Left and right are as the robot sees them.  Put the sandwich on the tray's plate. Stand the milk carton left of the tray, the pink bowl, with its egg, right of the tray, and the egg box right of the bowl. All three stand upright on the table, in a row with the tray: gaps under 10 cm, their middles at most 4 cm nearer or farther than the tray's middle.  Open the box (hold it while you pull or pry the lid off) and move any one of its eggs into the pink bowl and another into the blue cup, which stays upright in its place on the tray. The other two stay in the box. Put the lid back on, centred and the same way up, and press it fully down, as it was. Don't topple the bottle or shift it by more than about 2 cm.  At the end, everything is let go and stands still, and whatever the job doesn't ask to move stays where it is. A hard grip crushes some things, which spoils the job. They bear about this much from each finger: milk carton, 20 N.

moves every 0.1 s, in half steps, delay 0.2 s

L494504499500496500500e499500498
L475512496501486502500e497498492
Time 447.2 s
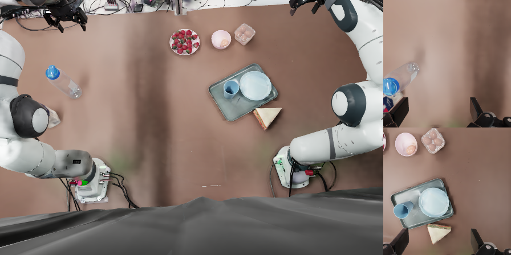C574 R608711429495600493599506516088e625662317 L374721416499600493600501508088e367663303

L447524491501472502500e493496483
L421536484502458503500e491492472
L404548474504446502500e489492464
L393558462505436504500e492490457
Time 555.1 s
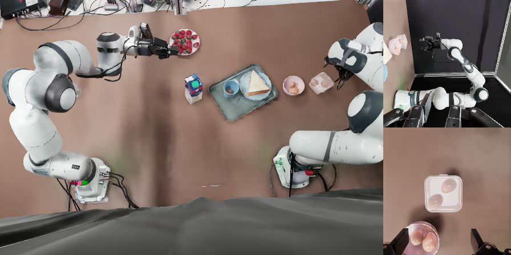C574 R672784400500600500552500415088e633660302 L480742408598490482490400502030e378678331

done
